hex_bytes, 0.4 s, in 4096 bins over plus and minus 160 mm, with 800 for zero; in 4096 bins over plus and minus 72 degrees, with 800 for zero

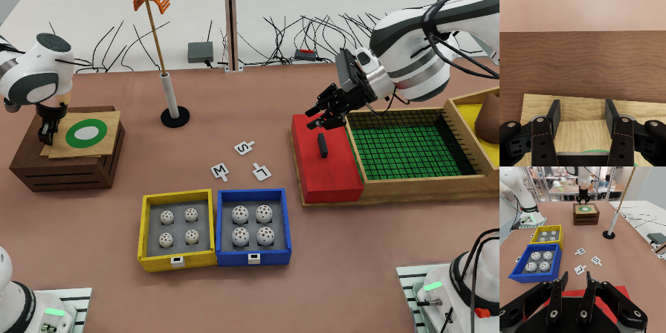R 163 617 623, -73 68 2, 3 0 100, 45. L -608 720 660, -46 89 -1, -4 -1 100, 50. Camera 869, 0 80 60, 100 0 0

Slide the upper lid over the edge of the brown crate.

8008008008008008007C17FF8048008008008006E6
